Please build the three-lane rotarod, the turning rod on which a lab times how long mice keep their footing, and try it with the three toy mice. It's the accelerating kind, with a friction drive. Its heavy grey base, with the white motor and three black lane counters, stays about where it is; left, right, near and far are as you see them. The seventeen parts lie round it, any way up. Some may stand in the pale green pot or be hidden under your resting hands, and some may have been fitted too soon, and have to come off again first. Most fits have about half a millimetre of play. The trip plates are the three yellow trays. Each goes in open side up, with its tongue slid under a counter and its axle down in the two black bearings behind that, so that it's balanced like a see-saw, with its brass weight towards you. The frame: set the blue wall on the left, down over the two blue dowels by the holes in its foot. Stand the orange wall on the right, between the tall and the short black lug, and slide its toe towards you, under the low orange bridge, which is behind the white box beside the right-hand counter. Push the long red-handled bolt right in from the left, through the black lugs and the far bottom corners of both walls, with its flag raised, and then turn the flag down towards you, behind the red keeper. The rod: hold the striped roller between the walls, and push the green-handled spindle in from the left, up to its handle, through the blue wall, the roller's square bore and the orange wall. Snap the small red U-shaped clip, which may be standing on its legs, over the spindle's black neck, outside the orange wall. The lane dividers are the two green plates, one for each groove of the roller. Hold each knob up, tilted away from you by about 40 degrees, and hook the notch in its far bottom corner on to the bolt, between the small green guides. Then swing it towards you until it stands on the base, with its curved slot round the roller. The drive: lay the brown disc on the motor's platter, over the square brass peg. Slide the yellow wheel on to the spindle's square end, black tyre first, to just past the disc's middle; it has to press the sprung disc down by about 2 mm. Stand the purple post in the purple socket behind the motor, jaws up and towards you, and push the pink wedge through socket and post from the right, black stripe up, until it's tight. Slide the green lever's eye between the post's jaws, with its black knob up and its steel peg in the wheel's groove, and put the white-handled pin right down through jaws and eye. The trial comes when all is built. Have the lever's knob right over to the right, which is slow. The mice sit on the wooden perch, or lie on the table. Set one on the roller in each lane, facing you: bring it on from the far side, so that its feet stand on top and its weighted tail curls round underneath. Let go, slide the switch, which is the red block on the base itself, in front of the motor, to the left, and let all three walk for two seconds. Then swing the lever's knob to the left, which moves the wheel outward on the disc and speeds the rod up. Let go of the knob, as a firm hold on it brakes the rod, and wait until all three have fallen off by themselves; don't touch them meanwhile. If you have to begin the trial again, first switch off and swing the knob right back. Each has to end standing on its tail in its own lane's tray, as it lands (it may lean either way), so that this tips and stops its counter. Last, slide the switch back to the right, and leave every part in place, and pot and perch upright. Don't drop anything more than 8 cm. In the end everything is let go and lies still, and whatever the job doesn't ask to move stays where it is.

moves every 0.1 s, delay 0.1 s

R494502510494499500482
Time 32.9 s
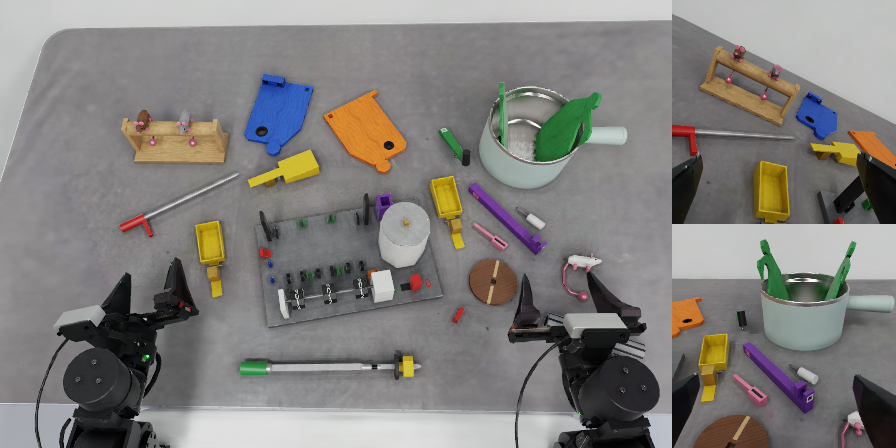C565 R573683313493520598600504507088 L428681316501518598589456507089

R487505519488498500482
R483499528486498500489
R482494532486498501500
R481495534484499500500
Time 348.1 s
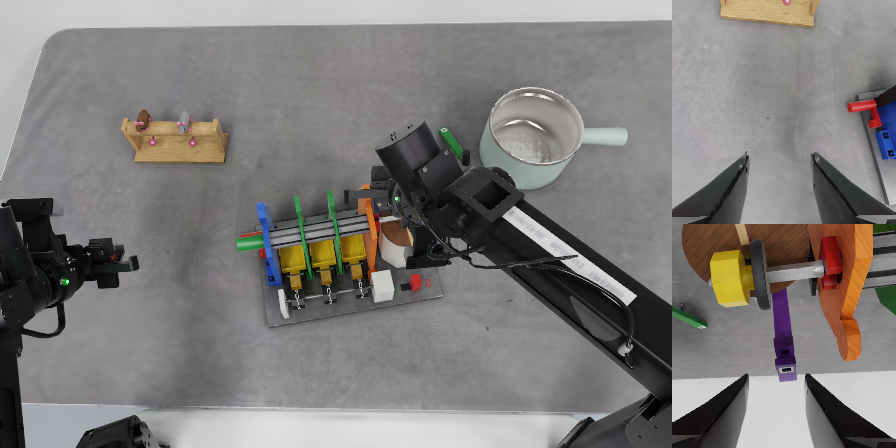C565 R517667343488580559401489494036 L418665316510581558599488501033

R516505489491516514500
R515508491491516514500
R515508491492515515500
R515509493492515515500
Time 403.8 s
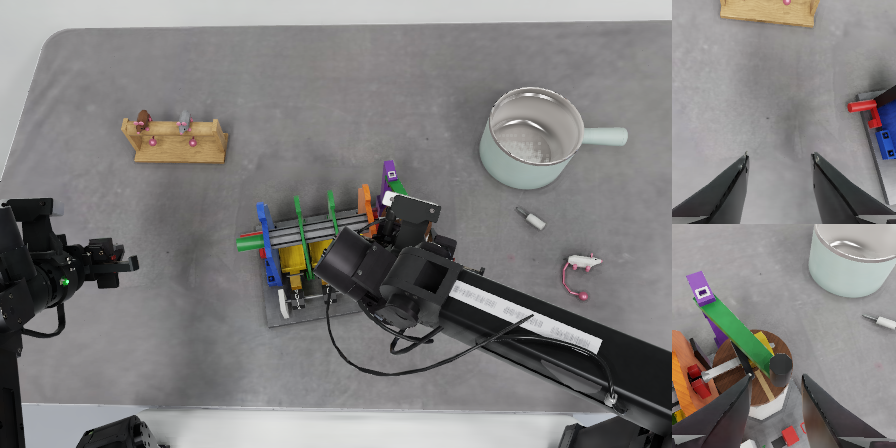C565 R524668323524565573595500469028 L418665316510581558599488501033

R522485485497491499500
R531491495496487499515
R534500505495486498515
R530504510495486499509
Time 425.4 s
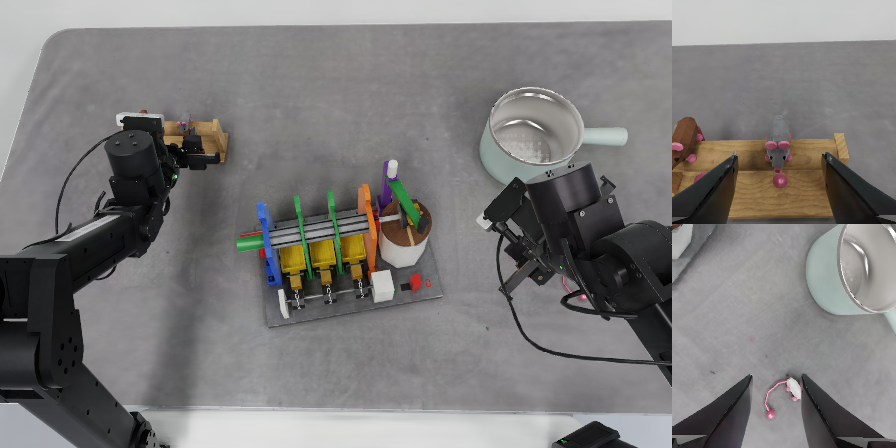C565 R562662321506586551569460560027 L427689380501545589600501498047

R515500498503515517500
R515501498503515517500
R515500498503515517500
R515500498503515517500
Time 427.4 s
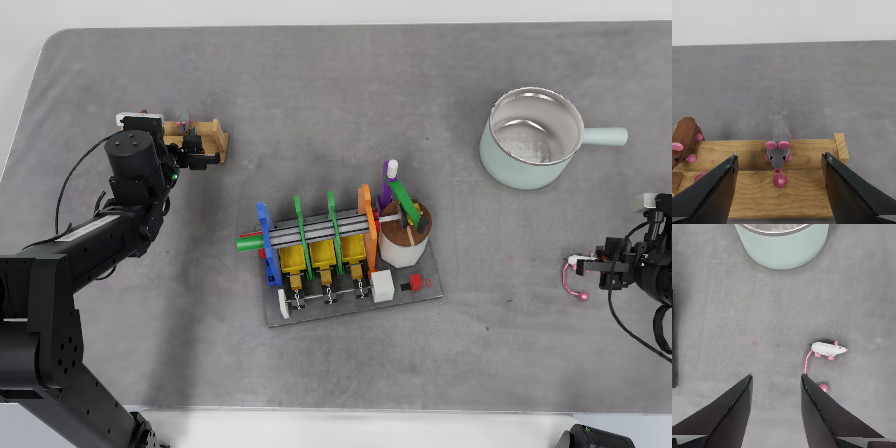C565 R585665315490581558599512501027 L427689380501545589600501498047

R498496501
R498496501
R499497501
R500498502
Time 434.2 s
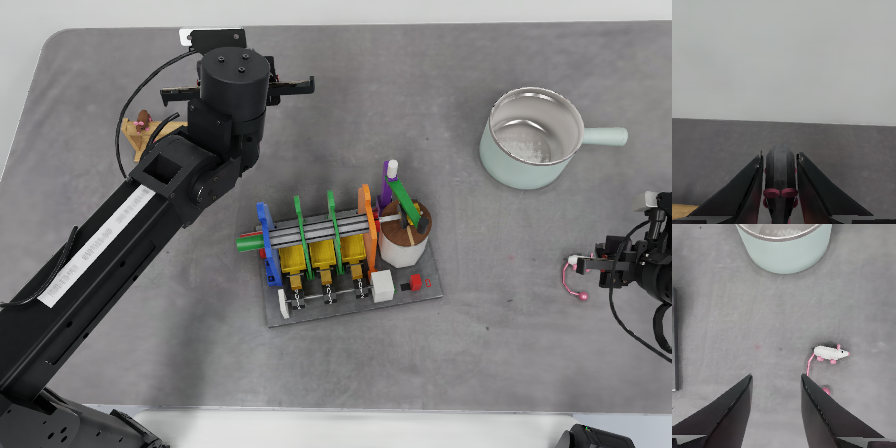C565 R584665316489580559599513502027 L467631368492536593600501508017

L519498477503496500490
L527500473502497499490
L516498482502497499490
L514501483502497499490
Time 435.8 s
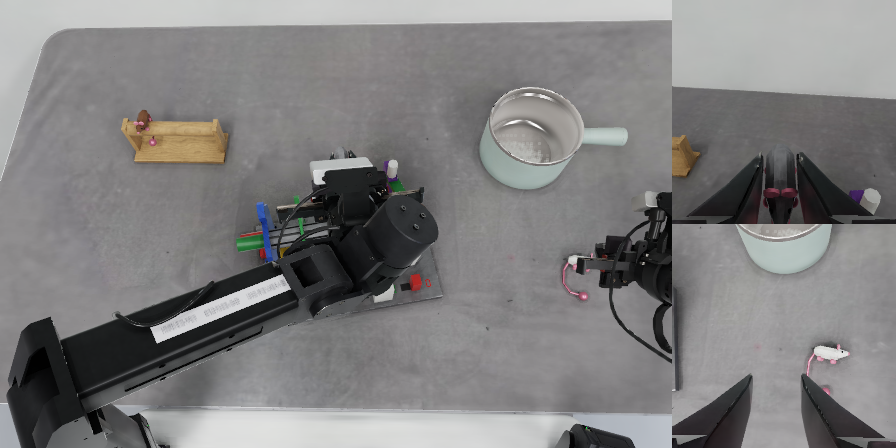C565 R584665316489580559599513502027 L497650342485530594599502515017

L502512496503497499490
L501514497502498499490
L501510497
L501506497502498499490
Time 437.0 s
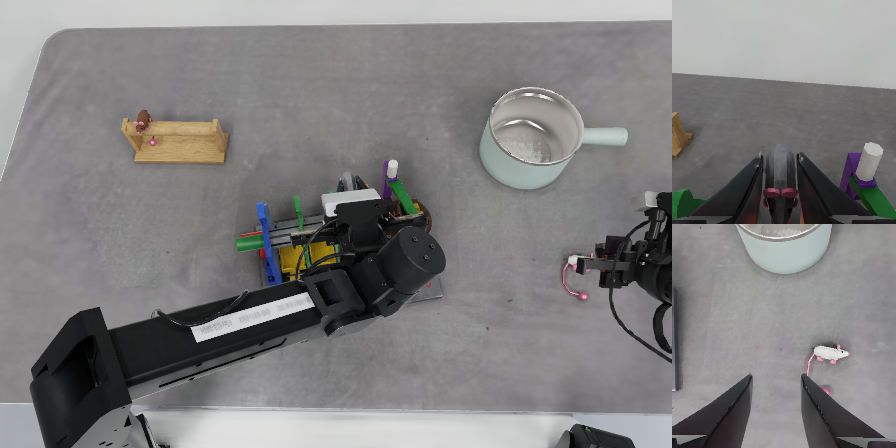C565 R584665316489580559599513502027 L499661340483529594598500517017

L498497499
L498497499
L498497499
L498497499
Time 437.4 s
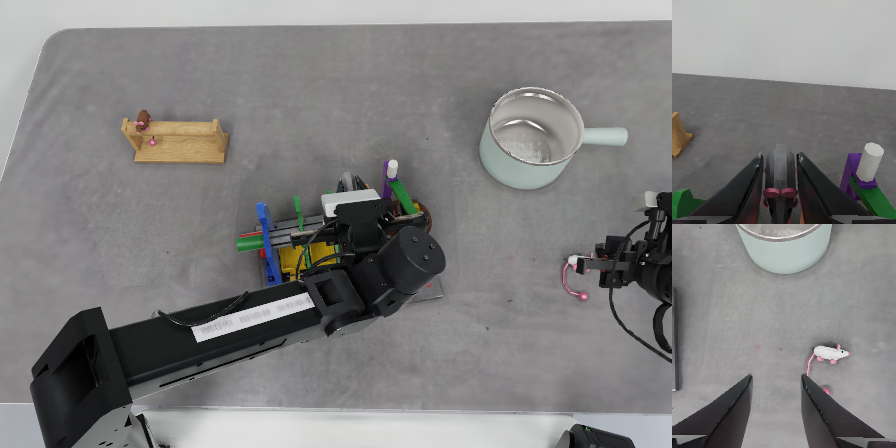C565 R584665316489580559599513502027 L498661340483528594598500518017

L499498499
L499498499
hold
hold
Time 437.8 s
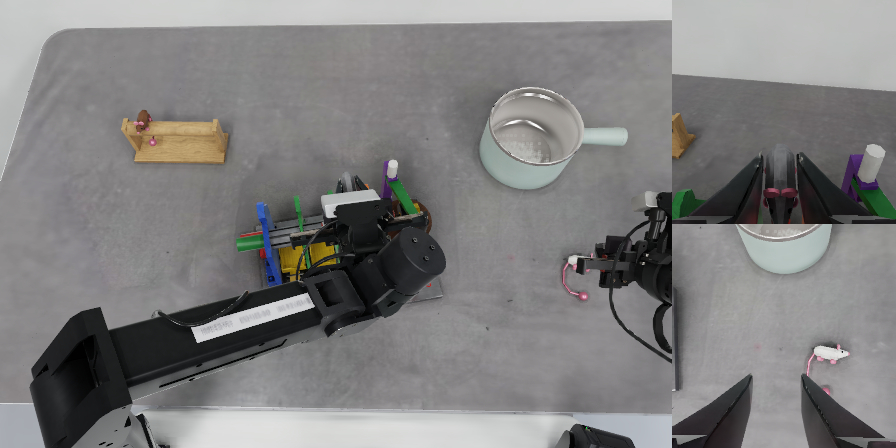C565 R584665316489580559599513502027 L498661340482528594598500518017

hold
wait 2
L500504500
L501509501501500500490
L501511502
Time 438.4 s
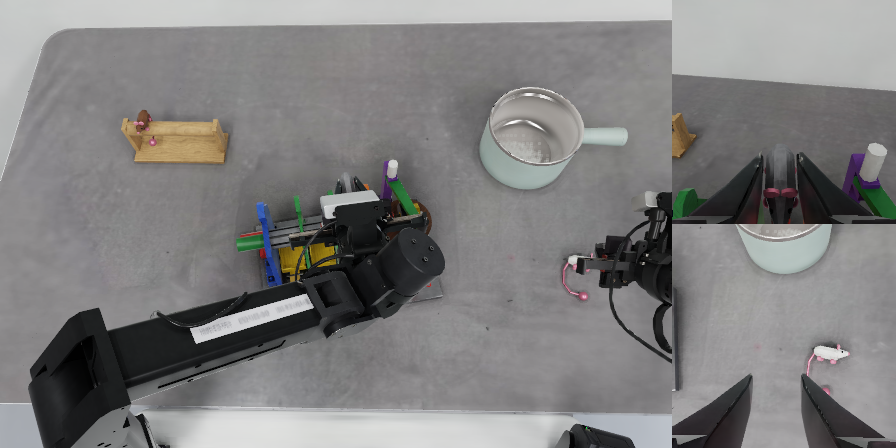C565 R584665316489580559599513502027 L498662339482528594598500518017

L502511502502500500490
L502511502
L501511501
L501511501
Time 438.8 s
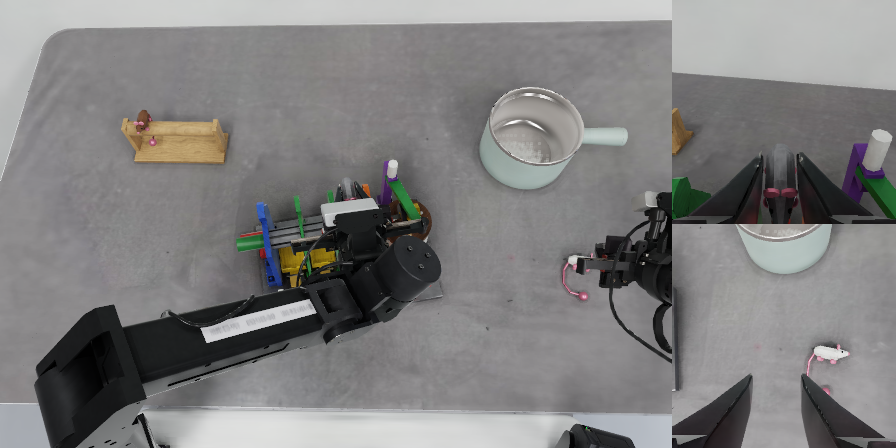C565 R584665316489580559599513502027 L498665340482526595598500518017

L501512501
L502511499
L502510497
L502509495
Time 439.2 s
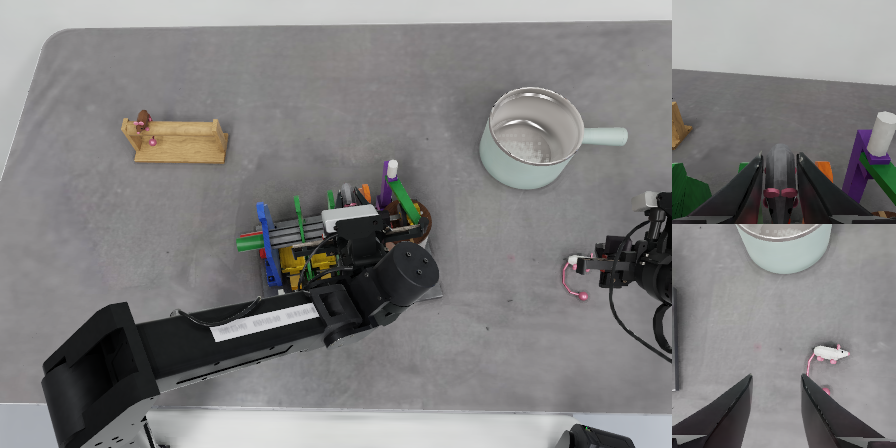C565 R584665316489580559599513502027 L498669339482526595598500518017

L502509495
L502508494
L503506494
L503506493
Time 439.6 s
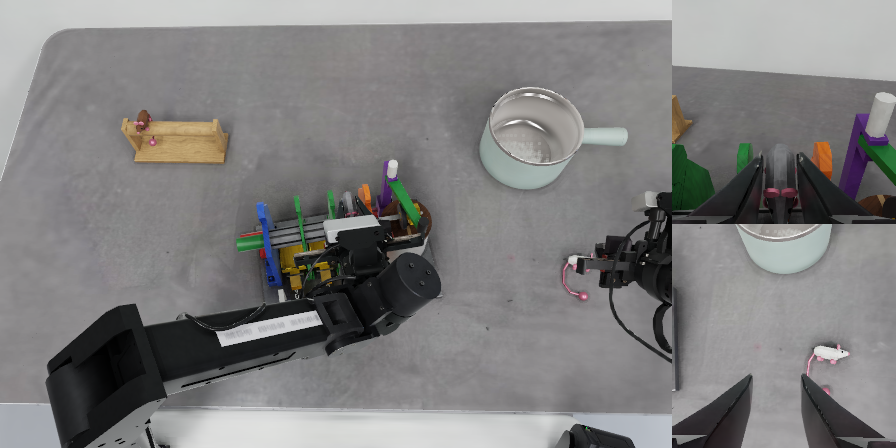C565 R584665316489580559599513502027 L499671337483526595598500518017

L502506493
L501507492
L501507493
L501507494
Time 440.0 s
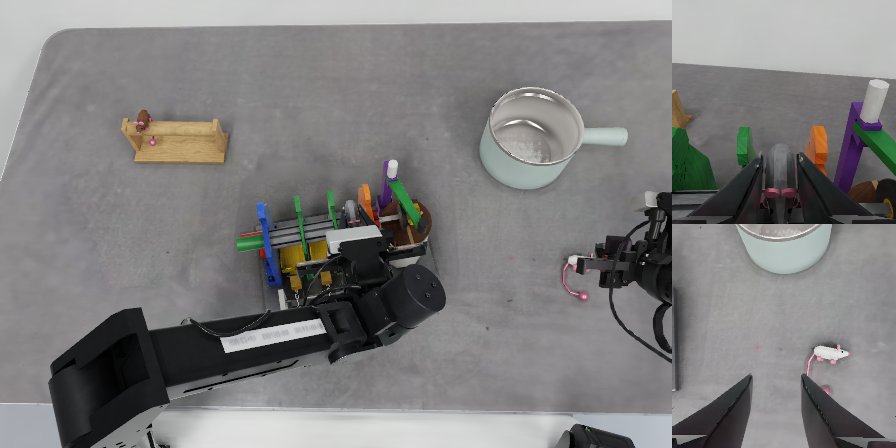C565 R584665316489580559599513502027 L499673334483526595598499518017

L501506498495500499490
L500505501490500498490
L500505503487500498490
L498507503486500498490
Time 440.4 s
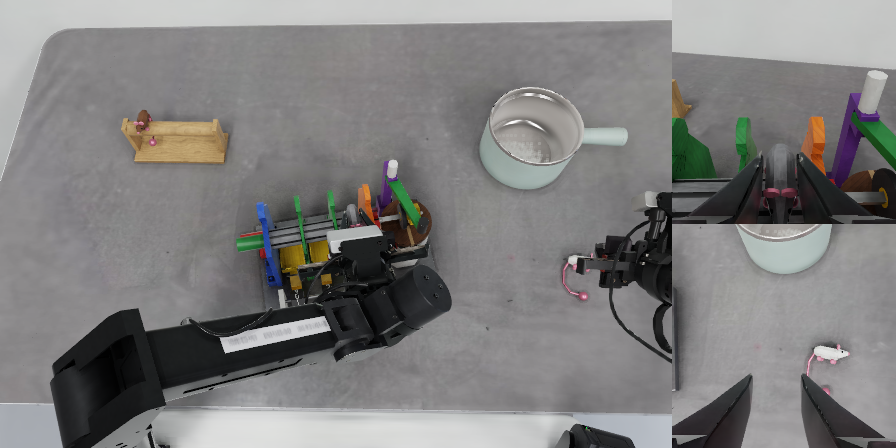C565 R584665316489580559599513502027 L500673333483532593598499518017

L498508503485501498490
L499508503485501498490
L499507502490500499490
L500506500495500500490
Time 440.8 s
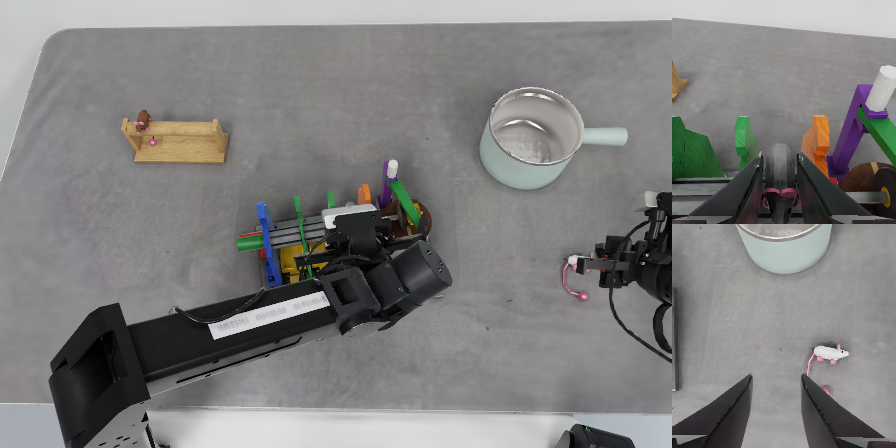C565 R584665316489580559599513502027 L499674335484547587598499518017

L500506500498500500514
L501504500499500500509
L501503501499500500507
L501503501
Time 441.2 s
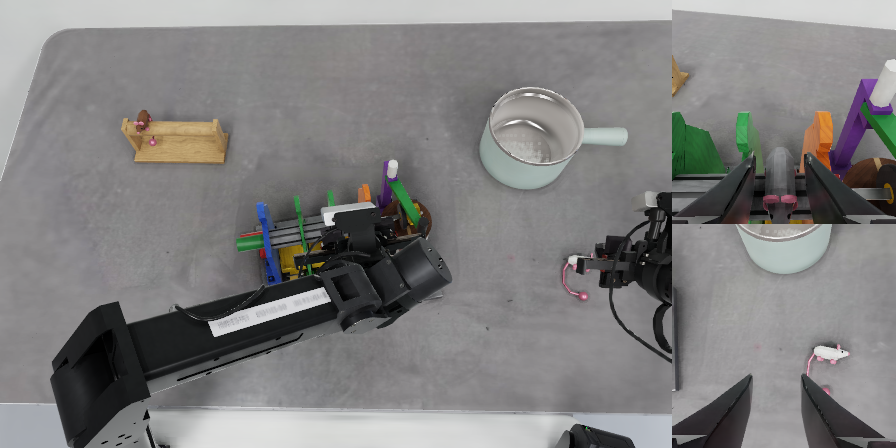C565 R584665316489580559599513502027 L499675334484549586598500519026

L501502500
hold
hold
hold
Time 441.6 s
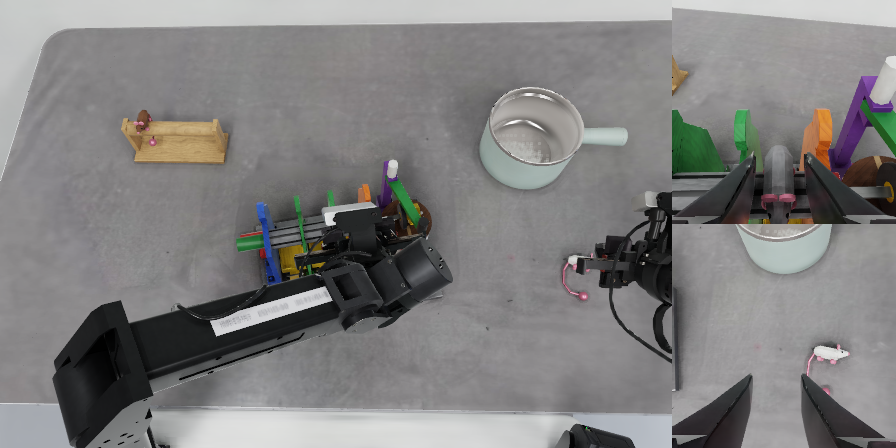C565 R584665316489580559599513502027 L499675334484549586598500518026

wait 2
L501496494
L502492487
L503490482
L501488482
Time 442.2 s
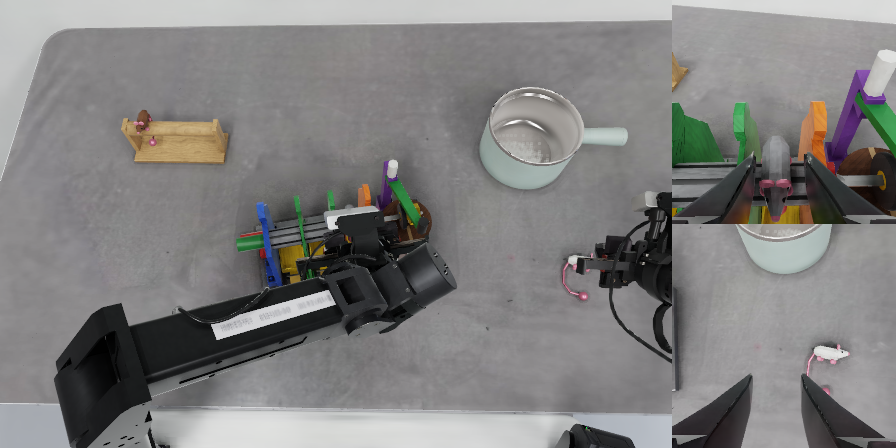C565 R584665316489580559599513502027 L500674332485550585598500518026

L488479485
L477472487502501500500
L467477499502502500522
L464486509501502501522
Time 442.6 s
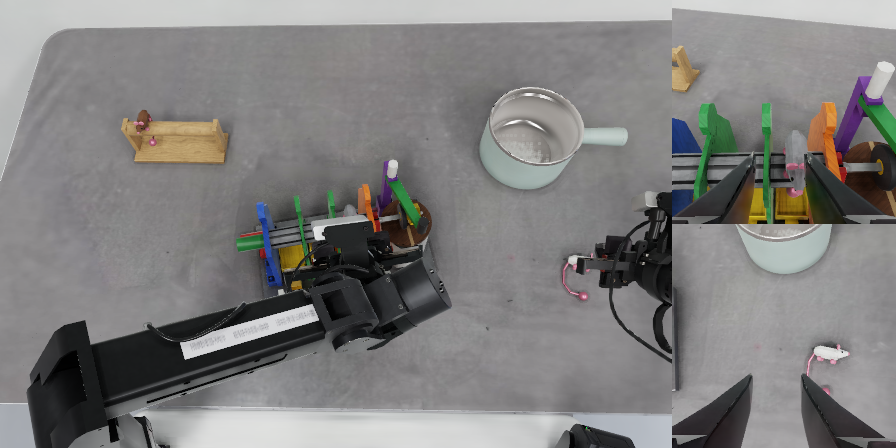C565 R584665316489580559599513502027 L495667326486550585598499517030

L465492516501502502512
L480494510
L481495511501503500500
L475497515500504500500
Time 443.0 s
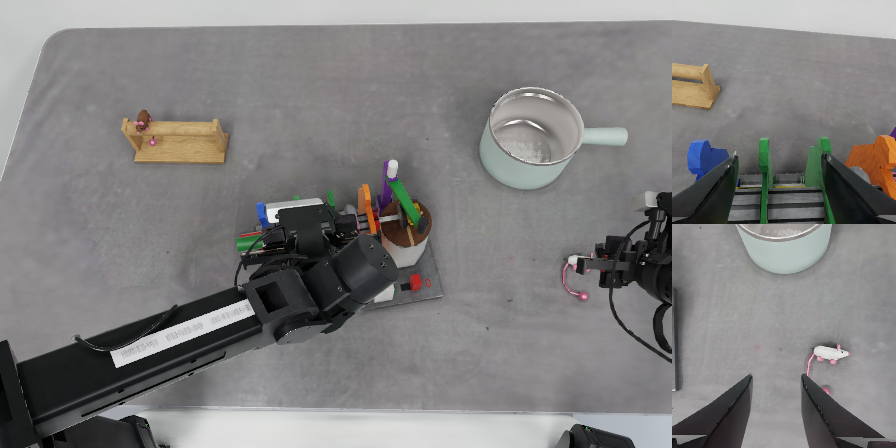C565 R584665316489580559599513502027 L484665331486549586599500516046

L468495520501503500500
L482495513501503500500
L483496513501504500500
L477498516501504500500
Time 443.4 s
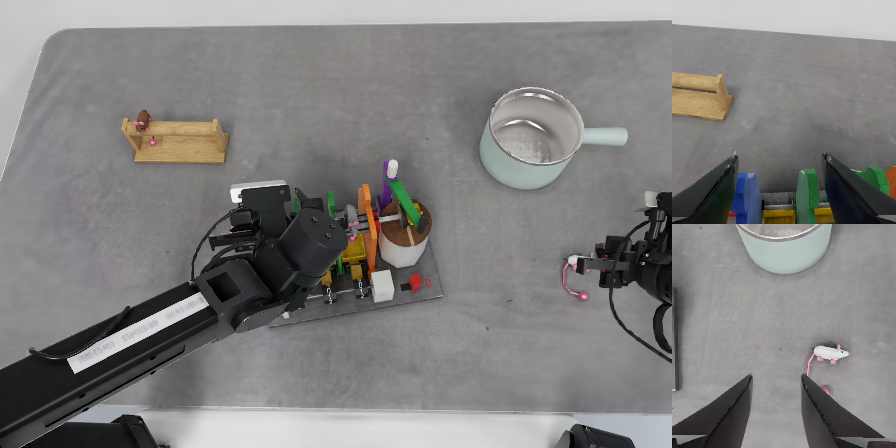C565 R584665316489580559599513502027 L474665337488550586599500514046

L469496521502503500500
L482496513502503500500
L483496514502504500500
L478498517501504500500
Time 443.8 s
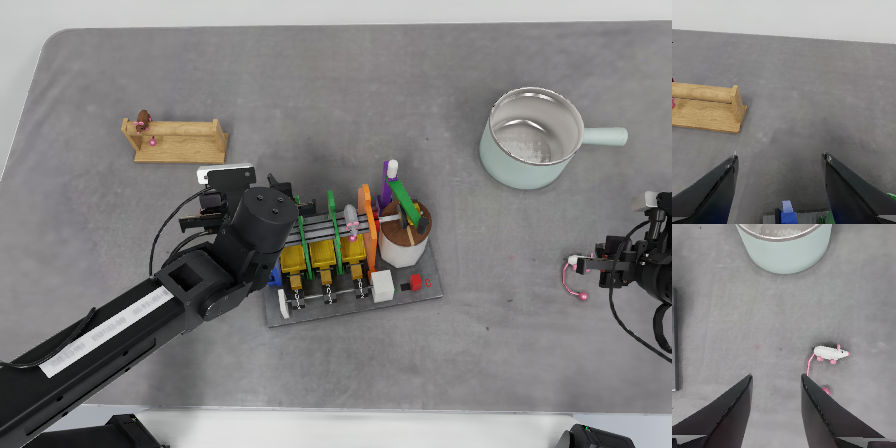C565 R584665316489580559599513502027 L464665343489550586599500512046

L470498521502503500500
L483497514502503500500
L484497514502504500500
L478498518502504500500
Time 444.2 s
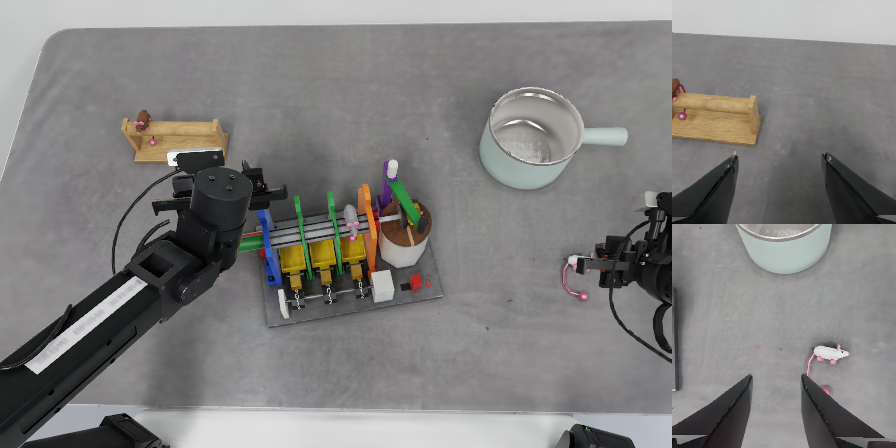C565 R584665316489580559599513502027 L454666349491550586599500511046

L470500522503504500500
L483498514503504500500
L485500514502504501500
L479501518502504500500
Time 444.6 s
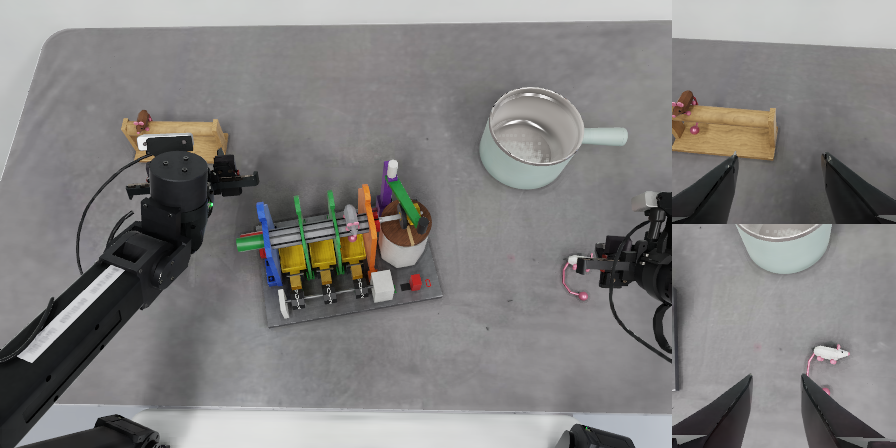C565 R584665316489580559599513502027 L445667355493550586600500508046

L471502522502503500500
L484498515503503500500
L485499516503504501500
L479501519503504501500
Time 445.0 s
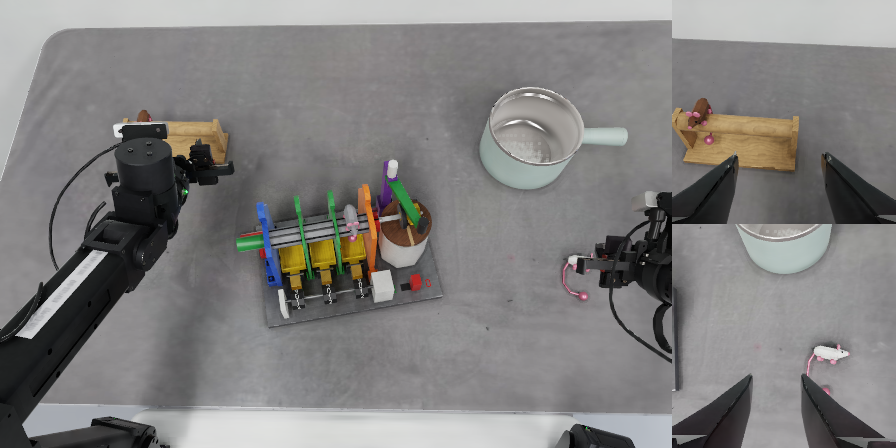C565 R584665316489580559599513502027 L436670361494551586600499507046

L471504522503503501500
L484499515503504501500
L484499516504504501500
L479503519504504500500
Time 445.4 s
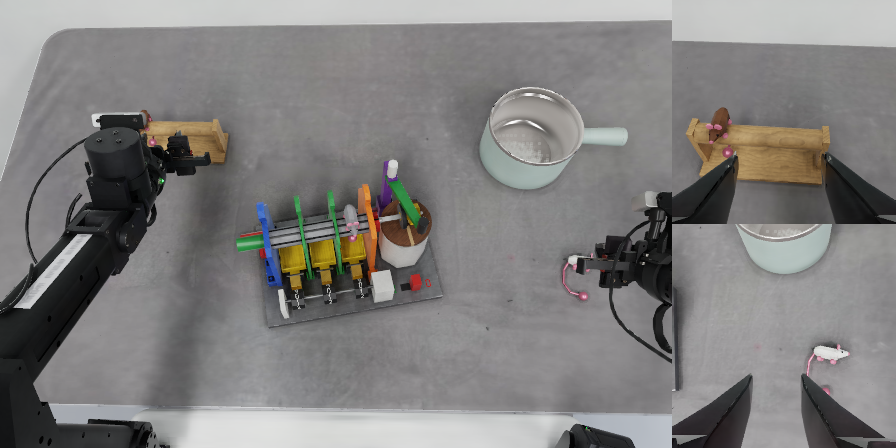C565 R584665316489580559599513502027 L427673367496550586600500505046

L472508522503504501500
L484502514503503501500
L486503514503504501500
L484507516503504501500
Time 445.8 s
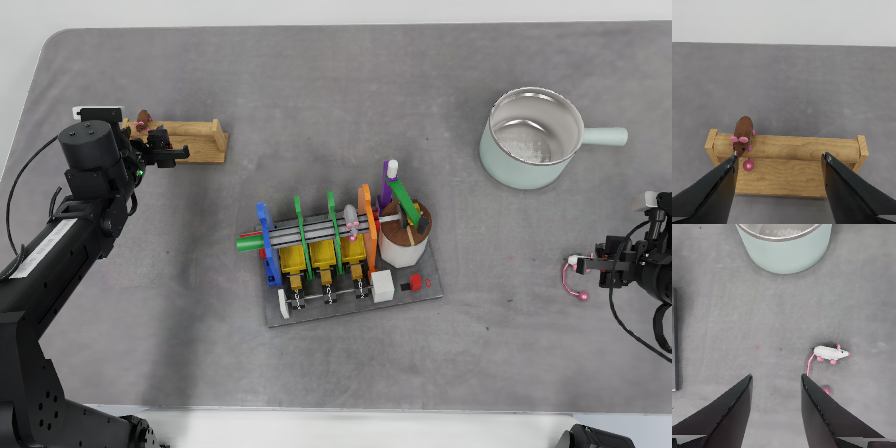C565 R584664316489580559599513502027 L418677373498550586600499503046

L479512516503503501500
L484508513503503501500
L491505511504503501500
L494505508503503501500
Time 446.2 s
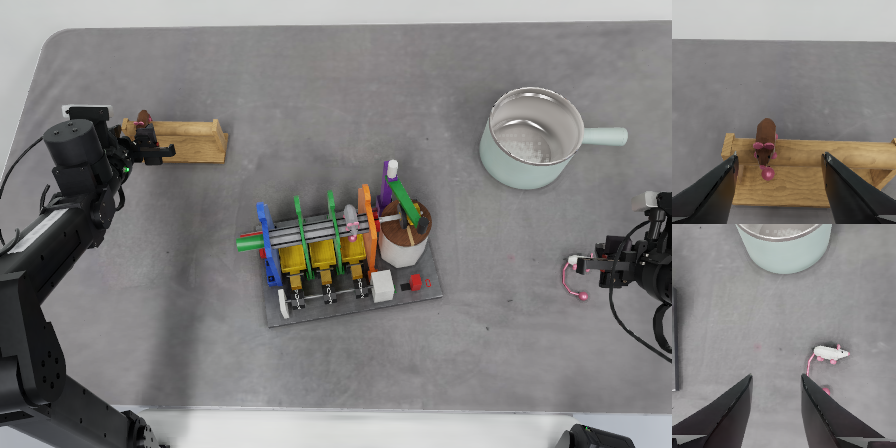C565 R584664316489580559599513502027 L411683378499550587600499501046

L497506506503503501500
L497504505502502501500
L498502504503502501500
L498502504502502501500
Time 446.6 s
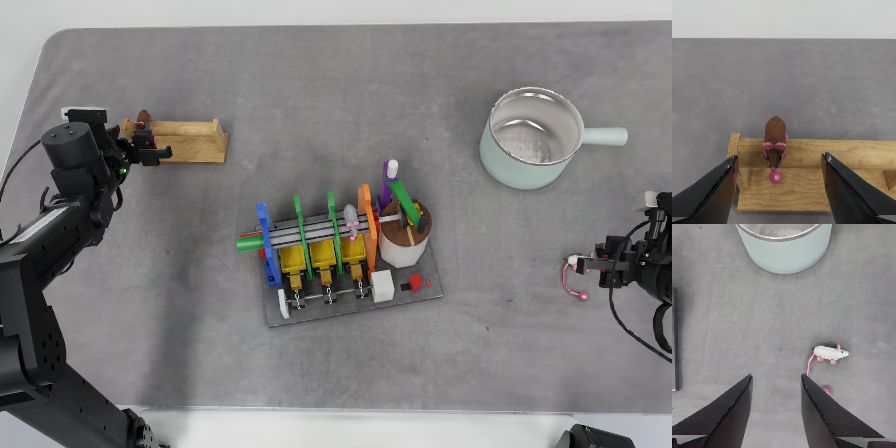C565 R584664316489580559599513502027 L409687379500549587600499500046

L498502504502502501500
L499503504502502501500
L499501504503502501500
L500498503503502501500
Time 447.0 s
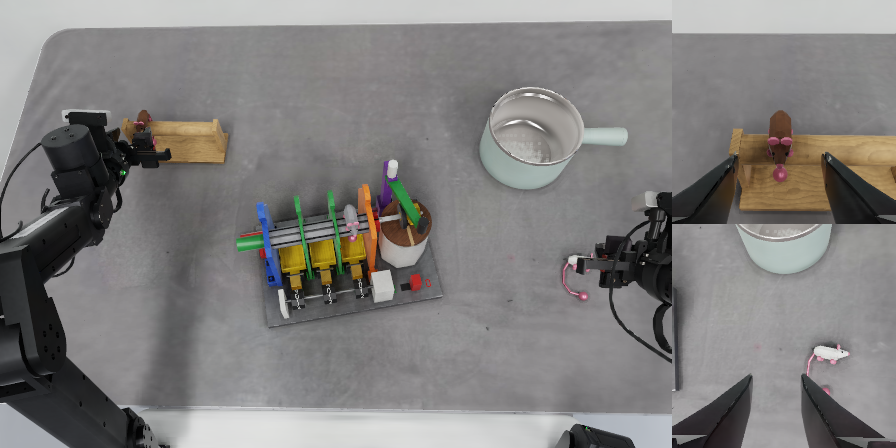C565 R584664316489580559599513502027 L408689380501550587600499499046

L501496502
L501497501
L501497501
L501497501
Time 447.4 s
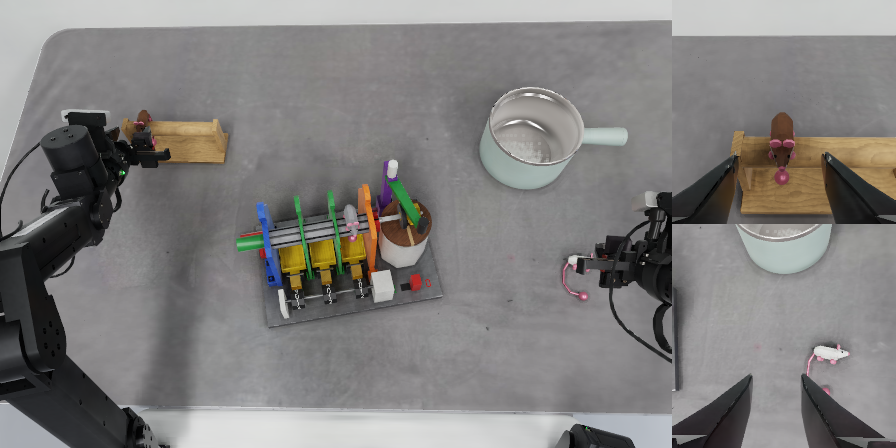C565 R584664316489580559599513502027 L407689380501549587600499499046

L501498501
hold
hold
hold
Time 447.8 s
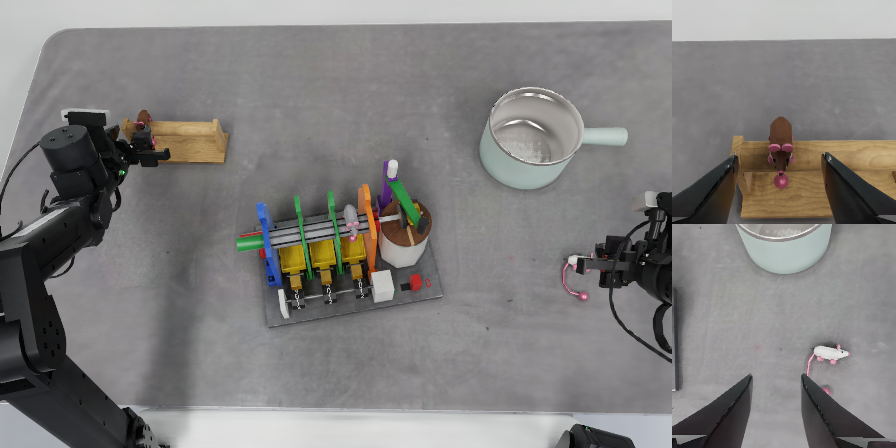C565 R584664316489580559599513502027 L407689381502547588600500498046

hold
L501504508500500500484
L501508514500500500484
L501507513500499500491
L500504512
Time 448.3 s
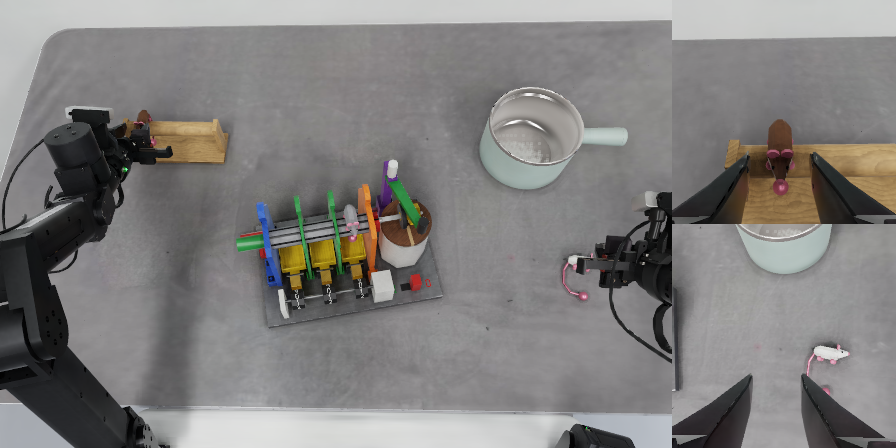C565 R584664316489580559599513502027 L408691383503548588600500497032

L500502512
L500503511
L501502506
L500502506
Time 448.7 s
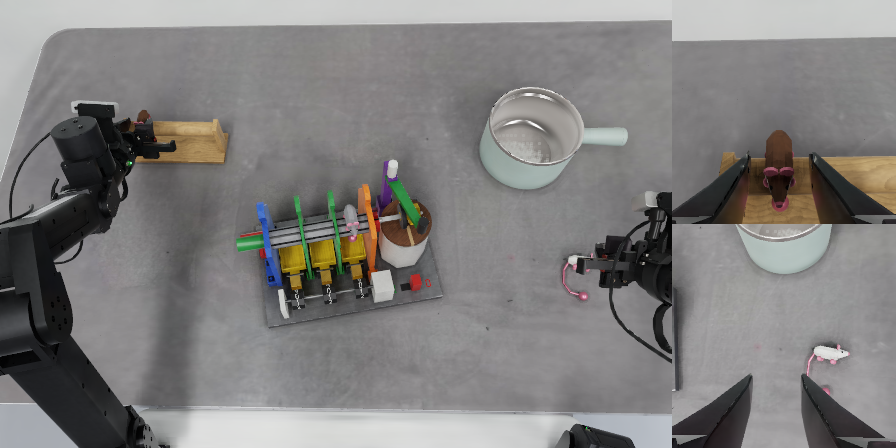C565 R584664316489580559599513502027 L408692387502548588600500497031

L500502507
L500502506
L501501505
L501500506
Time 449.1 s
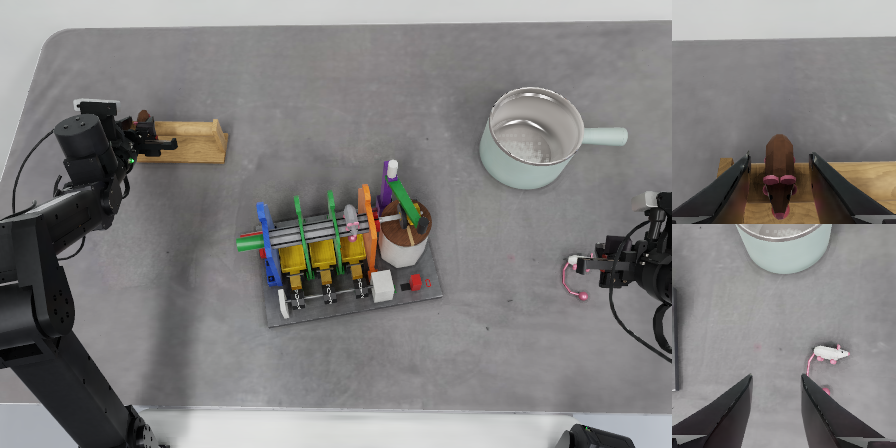C565 R584664316489580559599513502027 L408694389502548588600500497031

L500501505
L500501504
L500501503
L500500502
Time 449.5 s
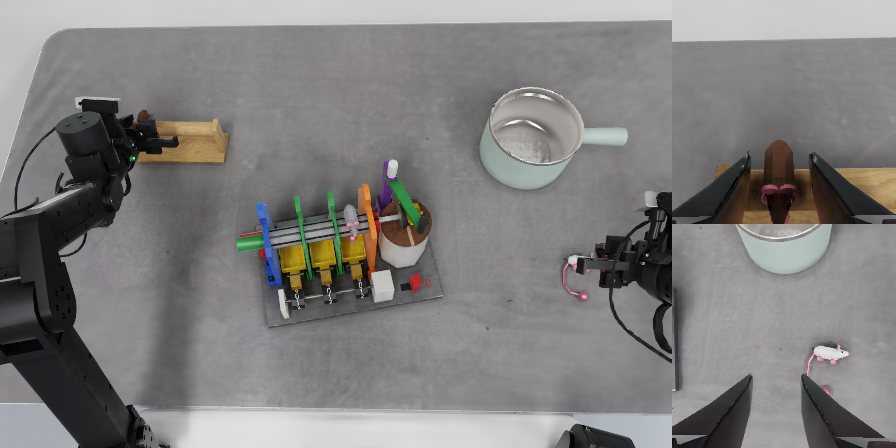C565 R584664316489580559599513502027 L408694390502548588600500497031

L500500501500500500469
L500499501500500500469
L500499501500500500483
L500500501500499500485
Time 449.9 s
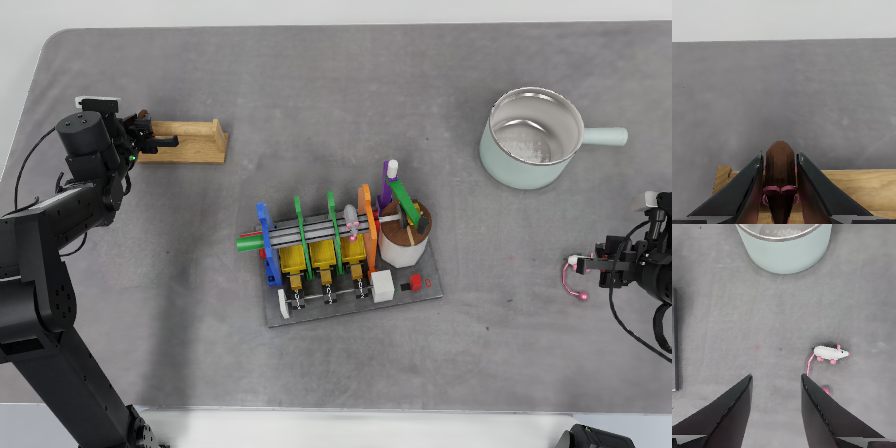C565 R584664316489580559599513502027 L408694390502548588600500497017

L500501500499500500485
L500500500500500500485
hold
hold
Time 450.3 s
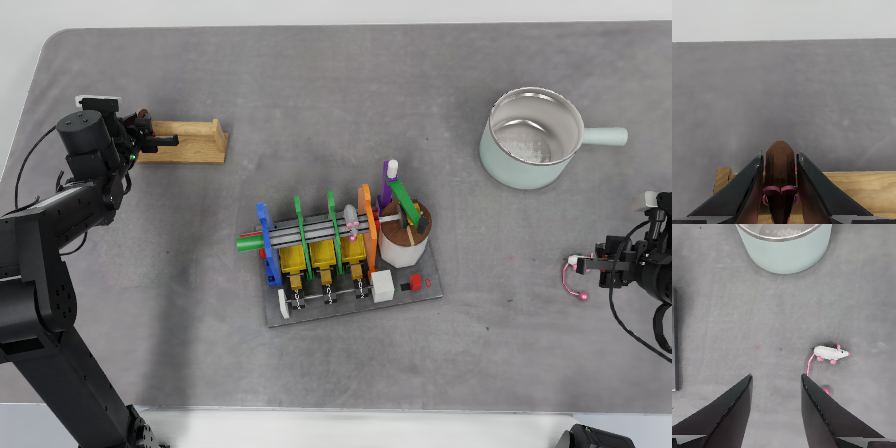C565 R584664316489580559599513502027 L408694391502548588600500498017

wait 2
L500499500
L500497501
L500496501
L500494501
L500494505
L500493509
L501494514
L502498515
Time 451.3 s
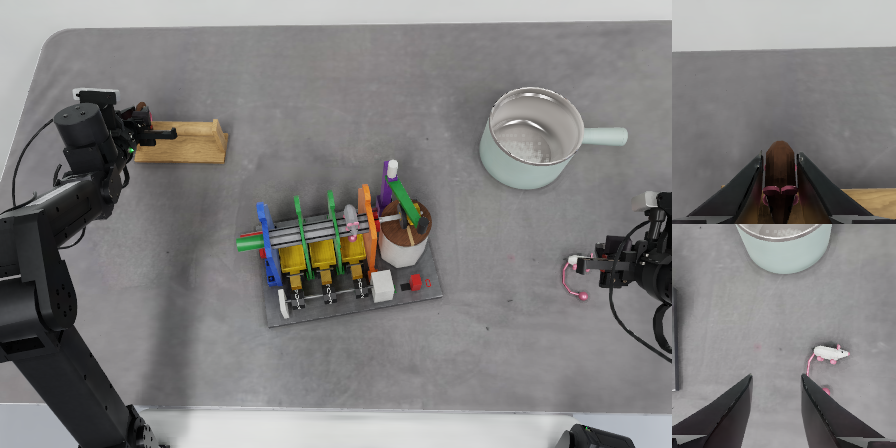C565 R584664316489580559599513502027 L408691393502547588600501498017

L502496514
L501492514
L501487511
L501485507
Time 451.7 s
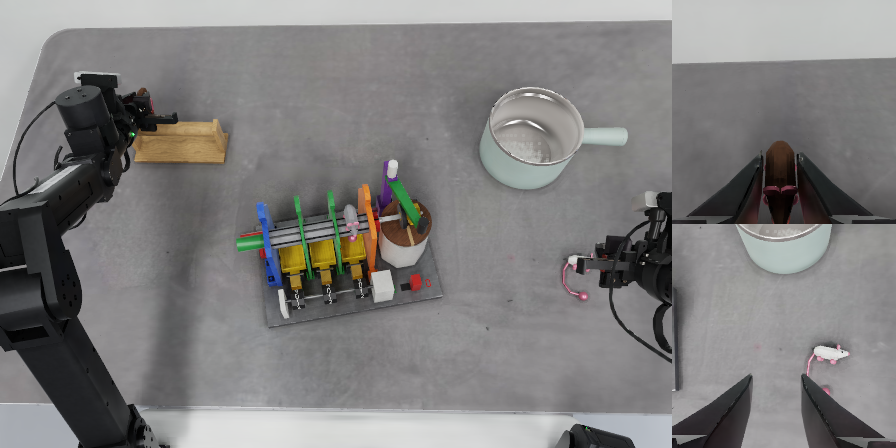C565 R584664316489580559599513502027 L408688399502547588600501497017

L501480503
L501475501
L514466495502506497490
L526461490504512495490
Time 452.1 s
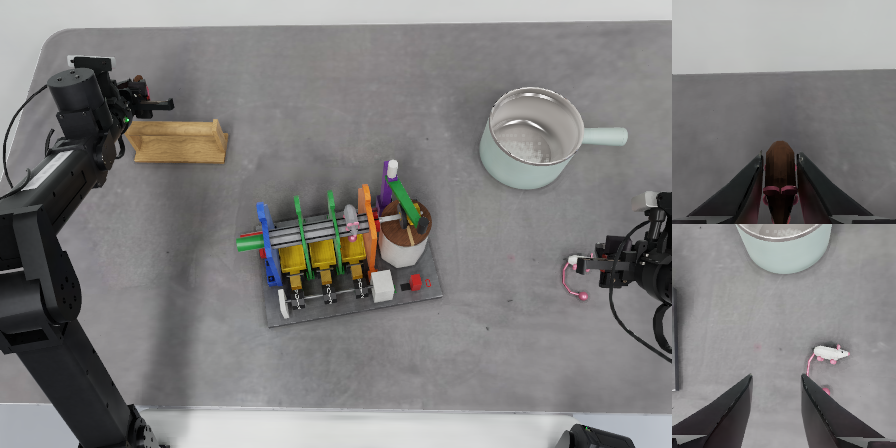C565 R584664316489580559599513502027 L408682400503547588600500497017

L540460483504516492490
L546462477503517491490
L542470476501513493490
L535476477500509494490
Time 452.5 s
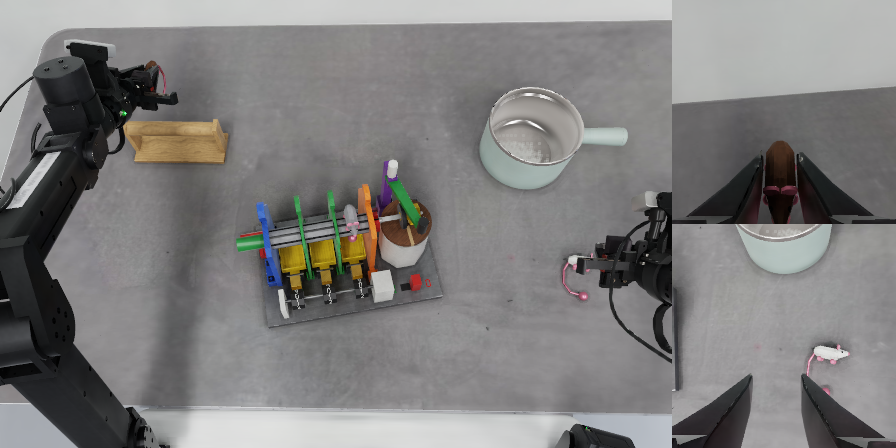C565 R584664316489580559599513502027 L421667394522542588598492480017

L531480479499506495490
L521487486499504497490
L520486485499501498490
L522486480498498498490
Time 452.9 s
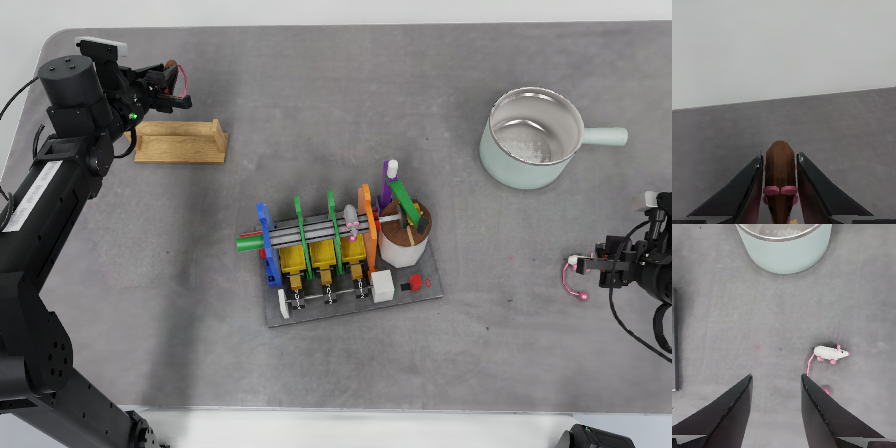C565 R584664316489580559599513502027 L431660388530540587596488473017

L528480477498498497490
L518485485
L516488484498495500490
L519489480497492501490
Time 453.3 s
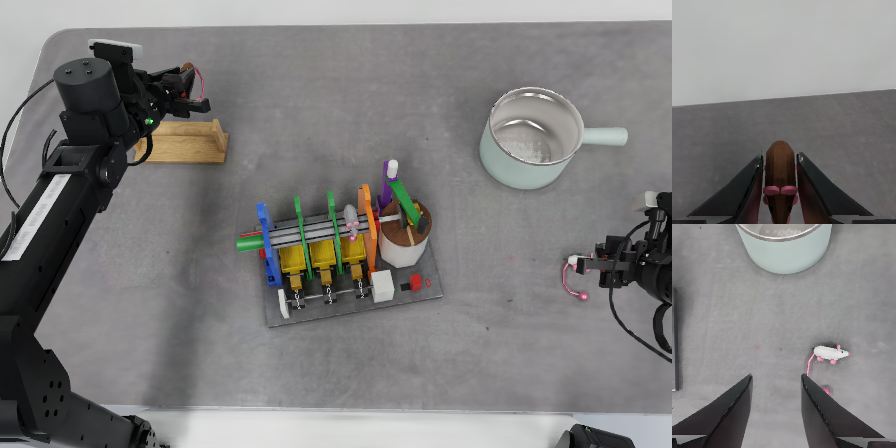C565 R584664316489580559599513502027 L440655381529541586596485475017

L525482475498490501490
L515487484500493500490
L512490483500490502490
L516489479501487504490
